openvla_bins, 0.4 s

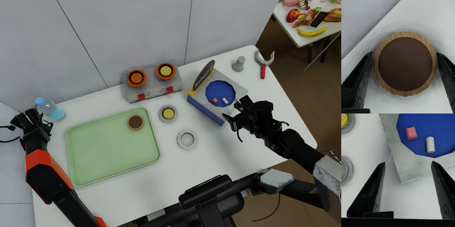R 237 -3 807, -41 -37 84, 85 -49 20, 54. L -583 82 919, -57 3 82, 44 -83 33, 75. Camera 903, 0 -36 -93

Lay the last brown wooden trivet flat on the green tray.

128 128 128 128 128 128 147 167 127 107 128 140 156 92
